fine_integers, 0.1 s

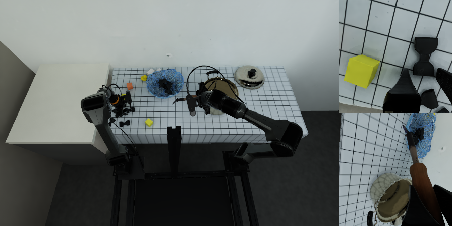R 256 -97 276, 57 16 -81, 78 21 59, 30. L 343 337 18, 7 -20 -98, -97 -23 -2, 49. Camera -197 43 1008, 46 1 -89, -3 -100 -2
25640,-9722,27577,16264,21308,6972,2969,34303,33682,1829,23615,-18743,2666,4853

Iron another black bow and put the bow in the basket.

25642,-9725,27576,16272,21324,6972,0,34122,33490,1373,23571,-18680,2477,4266
